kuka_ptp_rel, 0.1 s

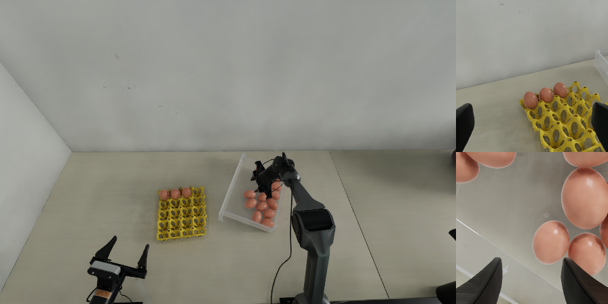R joints 5 121 -96 22 58 70, 462 -190 99, 18 32 -93, -94 -22 -26, 48. L joints -9 1 0 -21 10 28, 182 254 215, 97 -21 -12, -22 -97 -13, 99. Camera -49 -26 968, 63 -4 -78, -3 -100 3

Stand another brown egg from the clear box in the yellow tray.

R: PTP_REL {A1 -1.39, A2 1.58, A3 -1.78, A4 2.46, A5 2.40, A6 0.54}
R: GRIP(46.9)
L: GRIP(98.8)
